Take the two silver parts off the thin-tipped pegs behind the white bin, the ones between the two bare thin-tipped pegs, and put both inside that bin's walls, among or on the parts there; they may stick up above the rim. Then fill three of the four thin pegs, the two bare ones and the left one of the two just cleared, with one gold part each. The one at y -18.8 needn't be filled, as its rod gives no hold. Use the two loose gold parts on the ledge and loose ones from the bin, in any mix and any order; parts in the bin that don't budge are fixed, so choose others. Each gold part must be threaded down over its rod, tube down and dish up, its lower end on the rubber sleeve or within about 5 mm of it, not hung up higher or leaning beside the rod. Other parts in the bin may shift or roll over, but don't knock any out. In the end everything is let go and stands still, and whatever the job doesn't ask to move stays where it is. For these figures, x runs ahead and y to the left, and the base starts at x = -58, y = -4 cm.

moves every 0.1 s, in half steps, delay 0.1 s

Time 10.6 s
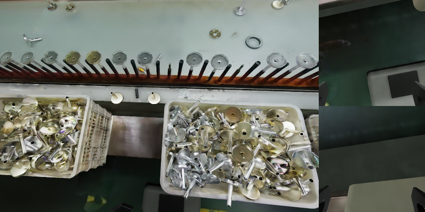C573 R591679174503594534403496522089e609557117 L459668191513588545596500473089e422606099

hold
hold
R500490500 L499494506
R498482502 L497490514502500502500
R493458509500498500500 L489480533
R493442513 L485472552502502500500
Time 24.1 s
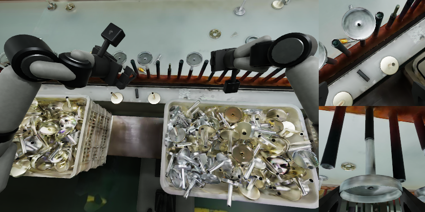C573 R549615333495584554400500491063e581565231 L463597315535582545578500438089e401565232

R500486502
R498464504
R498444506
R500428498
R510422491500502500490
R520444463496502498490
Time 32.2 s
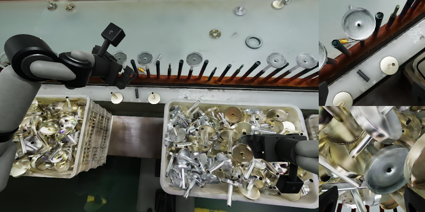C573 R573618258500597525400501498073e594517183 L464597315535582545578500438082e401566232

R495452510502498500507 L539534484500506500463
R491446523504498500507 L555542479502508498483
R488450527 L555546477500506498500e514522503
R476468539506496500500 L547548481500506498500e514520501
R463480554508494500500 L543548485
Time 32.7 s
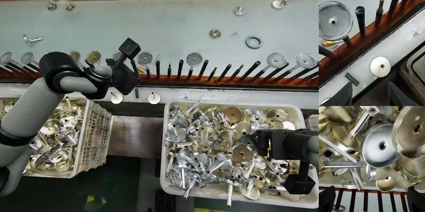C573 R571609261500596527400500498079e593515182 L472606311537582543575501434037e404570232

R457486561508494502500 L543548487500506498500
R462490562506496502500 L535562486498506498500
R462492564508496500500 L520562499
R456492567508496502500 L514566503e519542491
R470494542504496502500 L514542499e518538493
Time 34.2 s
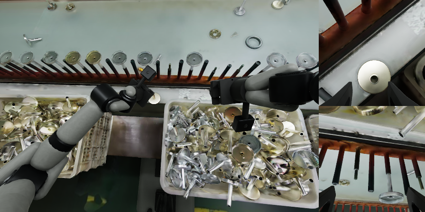C573 R544604298494591541401499487079e593534212 L479637312538582543574502432037e411585229

R460490568510496501500 L506500500
R470494542506496500500 L506500498e508514496
R474496542506496500500 L506500500e510516493
R471496554506496500500 L504500496
R460492570510496499500
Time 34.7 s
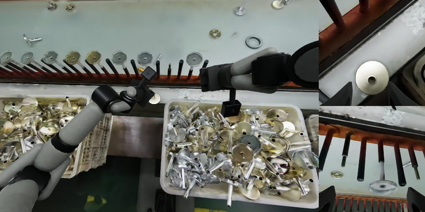C573 R536603310493589545401499485079e589539222 L480638312539582543573501432037e412587229

R468494542506496500500
R472496544506498500500 L496498502
R473498558508498500500
R466496568510498499500
R470498536504496502500
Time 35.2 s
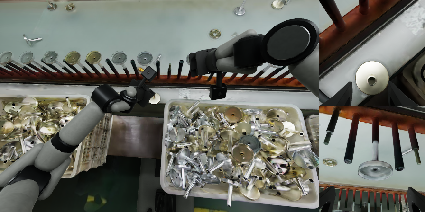C573 R529602323492586550401501483079e582545231 L480637312539582543573501432037e412587229

R482510531 Le508512496
R496518536 Le508512496
R498522538502500500500 L504500498
R487518527 L502500498
R491512525
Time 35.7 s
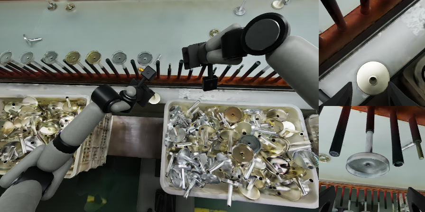C573 R525606331491585551402501482079e576549237 L480637312538582543574501432037e412589228

R499506518
R501506512
R503508512
R503510514
R503512514
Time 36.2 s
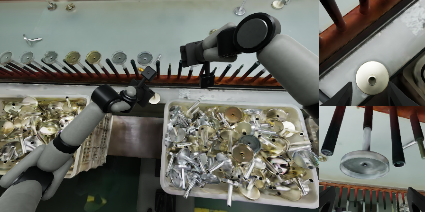C573 R524608334491585552402501481079e573551240 L480637312539582543573501432037e412589228

R503510512
R503506510
R502502506
R502500504
R502498504
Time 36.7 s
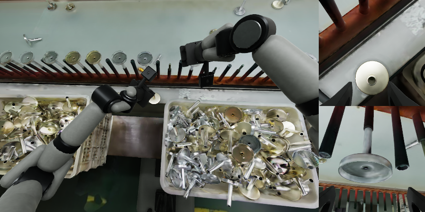C573 R524610336491585551402501481079e572552241 L480637312539582543573501432037e413589228

R504498504
R504500502
hold
hold
hold
hold
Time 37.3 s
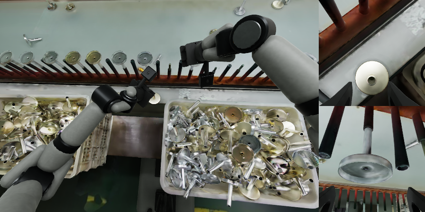C573 R524610336490585552402500481079e571552241 L480637312539582543573501432037e413589228

hold
R502504502 L502508500
R502510502 L504516502500502500500
R506520504 L506536502
R502528504 L508550504
R500528502 L508546502
R496524502 L506538498
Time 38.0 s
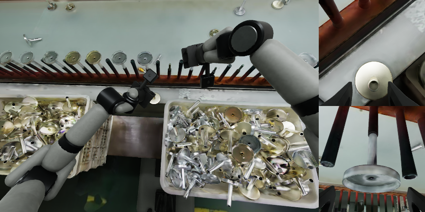C573 R526614337491585551402501481079e571554241 L480644313538582543573502432037e414590228

R496516502 L506522498
R496510500 L504514500
R496504500502500502465 L504506500500500500462
R496502500502500500465 L504504500500500500462
R498502498500500500478 L504502498500500500477
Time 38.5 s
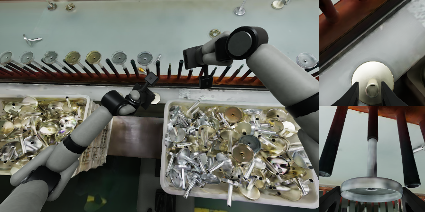C573 R526617337490585552402500481065e571556241 L481648313539582542573501432018e415591228

R496502498500500500482 L502502498500502500488
R498502498500500500482 L500502498500502500488
R498500498500500500482 L500502498500500500488
R496492500 L500492498
R494484502 L500482500
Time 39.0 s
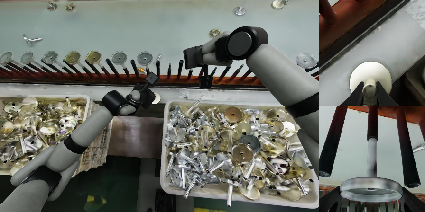C573 R526617338490585552402500481064e570555241 L481648313539582542573501431013e415591228

R496462506 L500454500
R497442510 L498430500500500496490
R494428498498500500490 L492402504497498488490
R493428486 L488392505495496482490
R492450460492502500490 L492402500495496482490
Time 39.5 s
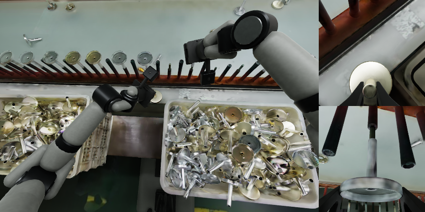C573 R525608337491586551402500482064e571551241 L483635311545580539572493431013e413590228

R497474442488506499490 L494418496495498482490
R502490436486506497490 L496428496495498484490
R502498432486506497490 L496438500493498482490
R502498430484508497490 L498450502493498480490
R498492428486508497490 L502452504493498478490
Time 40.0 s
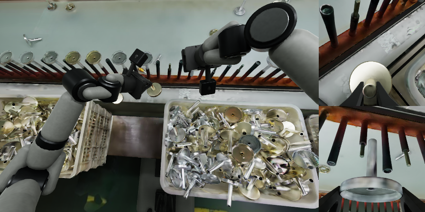C573 R523604322493591541401499485064e577545237 L482615312556574537572479434013e411588229

R502492458492504498490 L502472500495498486490
R501496456492504498490 L504482502493498486490
R501500440486508499490 L504484506491498480490e494492500
R494502422484506497490 L501476512493498476490e490488503
R497496456492504498490 L499482510497498486490
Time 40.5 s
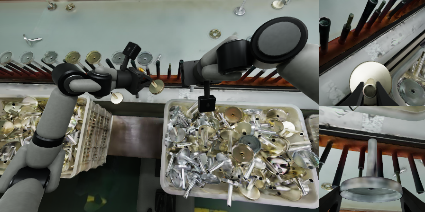C573 R521604307496595531401499490064e581540232 L483610312567566533568463437013e412589229

R500498458490504499490 L497480512497498486490
R499504442486508499490 L501476512495498478490
R494508424484506497490 L499470516493496474490
R497502454490504499490 L503478510495498484490
R502504458490506499490 L505478510495498482490e498494502
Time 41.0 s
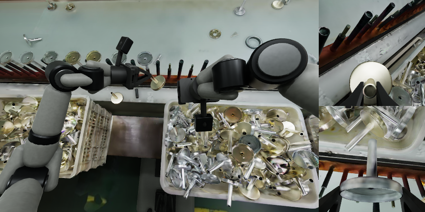C573 R519606293497598521400499493064e584537227 L483606314575558531563450440013e412589229

R499512444488508497490 L505472512493498474490e500498502
R494516438486504497490 L501474514495496476490
R496530460492504498490 L499468518492494472490
R501548478496504498490 L507462518490496465490
R503568486 L503464522490496463490
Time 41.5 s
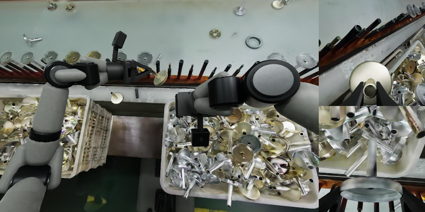C573 R518611283500599514400500498064e585537225 L484601317585543529552434446013e413590230

R500572492 L503462520490496463490
R498550500 L505460518488494463490
R498534500 L503460520488494463490
R498516502 L503464520488496463490
R500504504 L501464520488494463490
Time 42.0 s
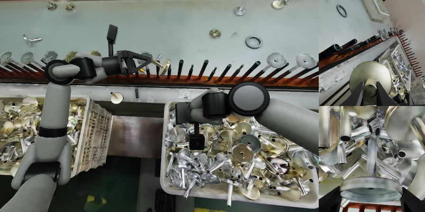C573 R519624281500599512400501498064e585544226 L485593321594519529530416456013e418592231

R500500502 L501460520490494463490
L501466518492494468490
L499476516493496476490
L499478512495496480490
L497478512495496482490
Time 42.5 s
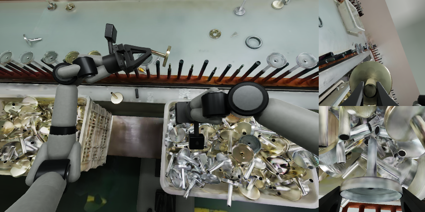C573 R519624281500599513400500498064e585544226 L486587324595497531508407464013e423595232

L497476512495496482490
L497482512495496482490
L497482512497496484490
L497484510497496486490
L494486508497498490490
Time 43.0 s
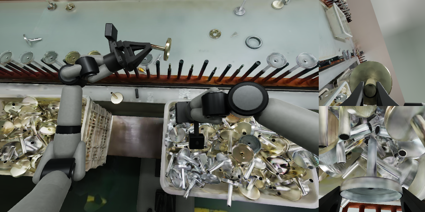C573 R519624281500599513400500498064e585544226 L487583326593486533497405468013e425596233

L494490506
L494494504
L496492502
L496492502
L498492500
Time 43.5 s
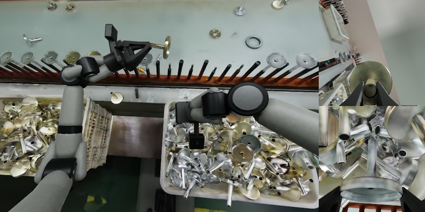C573 R519624281500599513400500498064e585544226 L486583327593483534494405470013e426597233

L500496500
hold
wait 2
R500504500
R500510500
R500512498
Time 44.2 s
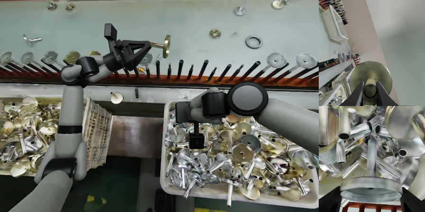C573 R519625281500599513400501498064e585544226 L486583327593483534493405469013e426597233

R500512496
R498512498
R498512500
R500512498
R500512498
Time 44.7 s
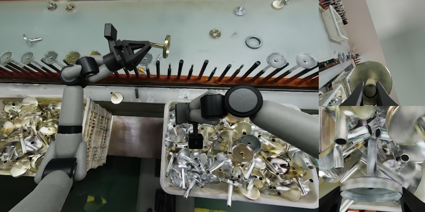C573 R519628281500599513400501498064e585546227 L486583327593483534493405469013e426597233

R500512498
R500512498
R498514498
R500512498
R500500500
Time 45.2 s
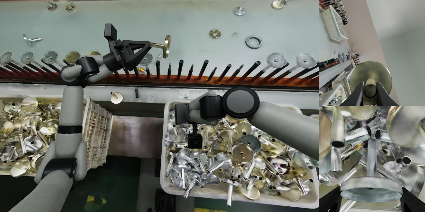C573 R519630281500599513400500498064e585547227 L486583327593483533493405469013e426597233

hold
R500498500
R502498498
R502496498
R502496498
R502496498500500500514
R502496498500500500511
R500498498500500500509
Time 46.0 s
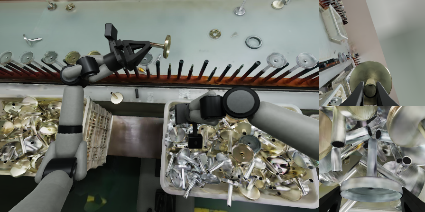C573 R519630282501599513400501498068e585547227 L486583327593483533493405469013e426597233

R496498498
R496498498
R496498498
R496482498
R496466498
R494432498500500502500
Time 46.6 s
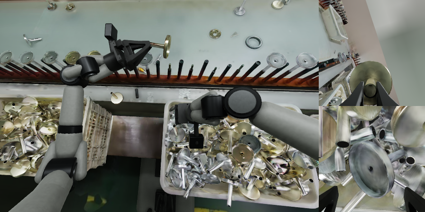C573 R520629281501599513400501499073e585546226 L486582327593483533493405469013e426597233

R496408502500500504500
R503412520507506512511
R506434526509510519511
R501458524506512530506
R500468530506514536500
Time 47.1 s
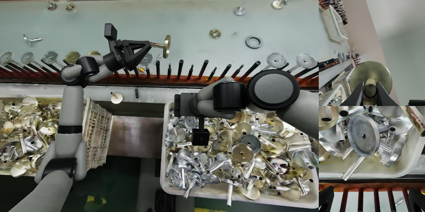C573 R518612285490598518401490502083e587538222 L486582327593483533493405469013e426597233

R500470534508516536500
R502474532508516536500
R502472534510514535500
R502470534510514533500
R504472534510514533500
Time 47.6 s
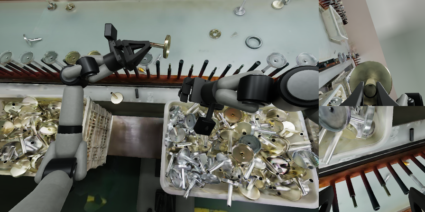C573 R517605293463589528410459512083e591538217 L486582327593483534493405469013e426597233

R504472536510514533500
R502472536510514533500
R504472538508516536500
R504472536508516536500
R504472536508516536500
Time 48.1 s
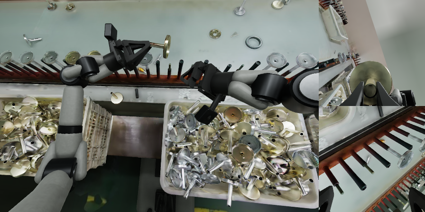C573 R517598302443571541428433515083e593541214 L486582327593483534493405469013e426597233

R502470536508514536500
R504470538508516536500
R502470538508516536500
R500470534508514538500
R498468536510514537500
